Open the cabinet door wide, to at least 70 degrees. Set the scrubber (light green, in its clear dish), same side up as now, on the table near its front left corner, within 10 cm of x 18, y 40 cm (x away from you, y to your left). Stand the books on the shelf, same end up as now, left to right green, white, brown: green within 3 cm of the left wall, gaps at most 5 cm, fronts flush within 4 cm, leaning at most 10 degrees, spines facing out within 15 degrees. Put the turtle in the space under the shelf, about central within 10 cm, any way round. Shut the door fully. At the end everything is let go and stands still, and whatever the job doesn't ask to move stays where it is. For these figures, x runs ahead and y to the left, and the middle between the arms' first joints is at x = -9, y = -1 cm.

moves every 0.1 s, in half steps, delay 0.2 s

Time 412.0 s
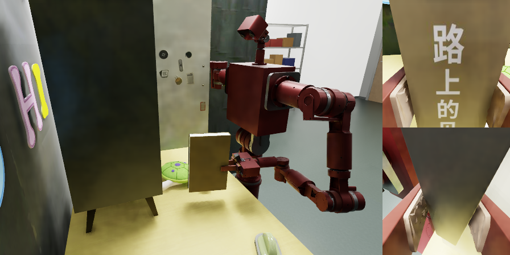C521 R516540553565546439432500427027e476543658 L527623467401499489489499599035e613627406

L422400520500528523490
L435390514499524525490
L447382510501522526490
L456382505502516524490
L462384499499508519490
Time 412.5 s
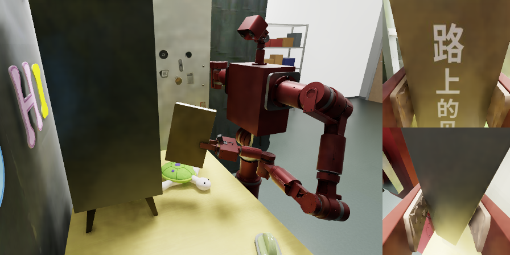C521 R516540553565546439432500427027e476543658 L508595472403478513513499599035e595620395

L463400495500500513490
L464416493501496509490
L452424493501488503490
L440426491501480498490
L433432492503476492490
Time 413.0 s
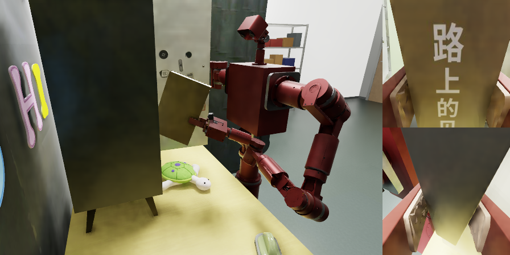C521 R516540553565546439432500427027e476543658 L497569470406468512512501599035e579614397

L427442495502472488490
L423452500504472484490e421482610
L422460503506472479490e425468611
L420466504509474476490
L418476502509476476490
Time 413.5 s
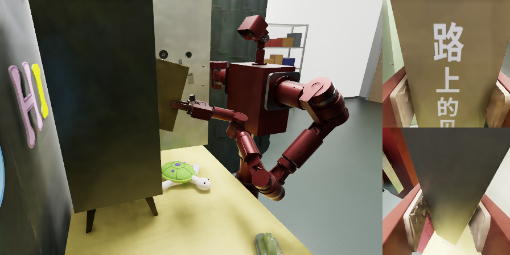C521 R516540553565546439432500427027e476543658 L476556468403481486486501599035e559609418

L415488501506478477490
L413496498505482481490e437416532
L421508490506488485490e448424498
L426514481502492488490
L443522481500496494490
